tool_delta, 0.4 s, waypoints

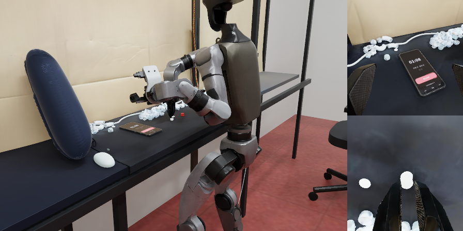R -11 379 1268, 1 100 0, -31 0 -95, 12. L -102 234 1010, -46 29 84, 87 -2 49, 82. Camera 404, 0 29 96, 100 1 0

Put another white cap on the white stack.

R500500503500500500495 L500500500
